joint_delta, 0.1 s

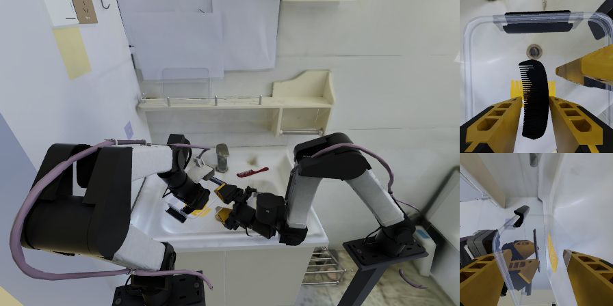R joints 74 133 45 87 32 90, 220 131 76, 75 66 -1, -1 -1 -100, 74. L joints -18 67 37 -39 13 29, 227 202 84, 29 -32 -90, -75 -66 -1, 38. Camera -280 197 577, 82 -17 -54, -20 -98 0

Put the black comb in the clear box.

R500500500500500500493 L500500500500500500513
